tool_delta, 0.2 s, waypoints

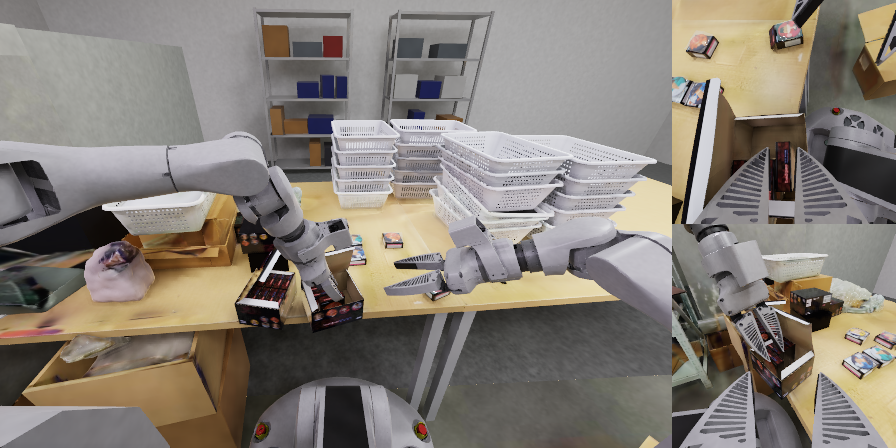R 138 417 469, -80 50 34, 39 0 92, 83. L 1 484 495, 33 90 28, 31 17 -93, 33. Base. Camera 581, 0 51 86, 100 -1 0

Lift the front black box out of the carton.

R498503495499500500502 L502499502500500500501 B500500500
